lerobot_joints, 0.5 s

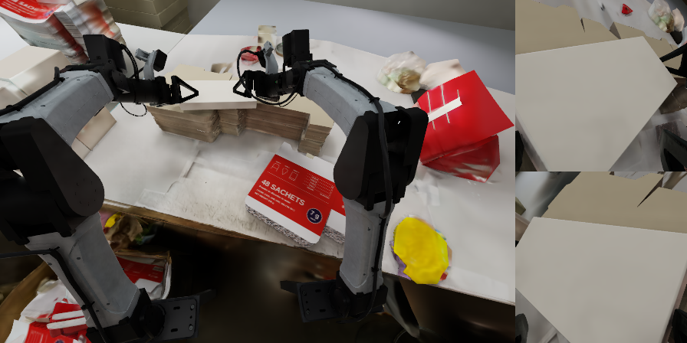R joints 9 131 119 -29 -38 8, 576 -33 193, 49 71 -51, 49 -71 -51, 98. L joints 6 128 114 -33 51 6, 566 160 194, 51 -72 -46, -53 -69 50, 98. Camera 68 1 551, 50 -9 -86, -10 -99 5
{"right_j1.pos": 9.2, "right_j2.pos": 130.6, "right_j3.pos": 118.8, "right_j4.pos": -28.8, "right_j5.pos": -38.4, "right_j6.pos": 8.0, "right_grip.pos": 100, "left_j1.pos": 6.3, "left_j2.pos": 127.6, "left_j3.pos": 113.6, "left_j4.pos": -33.4, "left_j5.pos": 50.7, "left_j6.pos": 5.8, "left_grip.pos": 100}

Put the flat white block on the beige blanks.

{"right_j1.pos": 11.3, "right_j2.pos": 132.1, "right_j3.pos": 118.9, "right_j4.pos": -25.5, "right_j5.pos": -42.9, "right_j6.pos": 8.4, "right_grip.pos": 100, "left_j1.pos": 5.0, "left_j2.pos": 129.7, "left_j3.pos": 114.5, "left_j4.pos": -32.0, "left_j5.pos": 56.2, "left_j6.pos": 7.5, "left_grip.pos": 100}
